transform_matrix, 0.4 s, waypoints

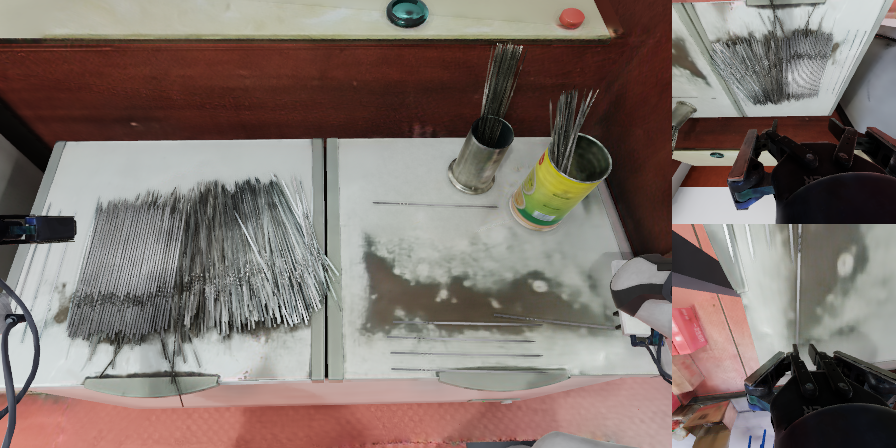R 293 -601 48, 2 -2 -100, 99 -13 2, 25. L 347 397 402, 48 -2 -88, 1 100 -2, 88. Camera 79 6 918, 46 -2 -89, -2 -100 1
right matrix: 0.135 0.991 0.017 0.293 0.991 -0.135 -0.019 -0.601 -0.017 0.019 -1.000 0.048; gripper: 0.025
left matrix: -0.879 0.005 0.477 0.347 -0.003 1.000 -0.016 0.397 -0.477 -0.015 -0.879 0.402; gripper: 0.088

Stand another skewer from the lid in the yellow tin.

right matrix: 0.136 0.991 0.000 0.292 0.991 -0.136 -0.002 -0.603 -0.002 0.001 -1.000 0.018
